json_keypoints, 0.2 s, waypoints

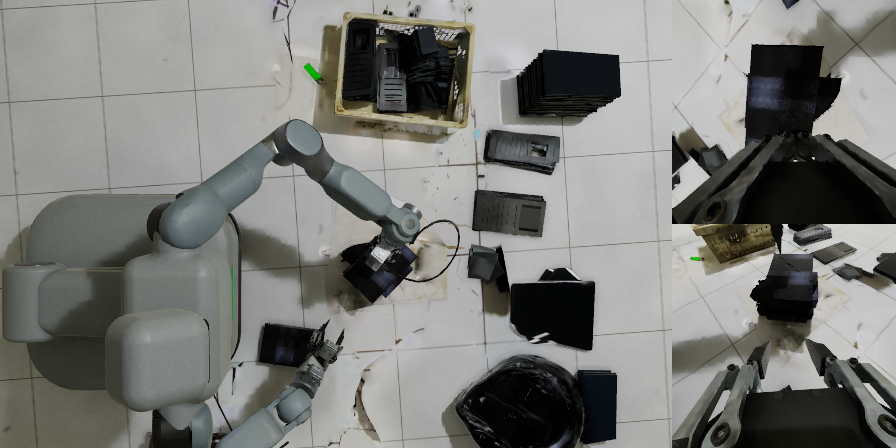R 342 -110 178, 40 59 -70, 83 -56 0, 52. L 474 94 183, -10 -36 -93, -78 60 -15, 0. Camera 299 240 2021, 3 -2 -100, 100 -1 3
{"right": {"points": [293.3, -180.7, 261.1, 312.0, -89.3, 177.5, 371.4, -129.8, 177.5]}, "left": {"points": [486.4, 137.7, 293.8, 466.1, 100.4, 181.1, 481.7, 88.4, 184.0]}}

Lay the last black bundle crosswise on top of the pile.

{"right": {"points": [284.0, -197.8, 262.7, 297.8, -106.6, 178.1, 358.1, -143.1, 178.0]}, "left": {"points": [462.4, 122.2, 291.1, 440.2, 82.5, 179.6, 456.2, 70.9, 182.3]}}
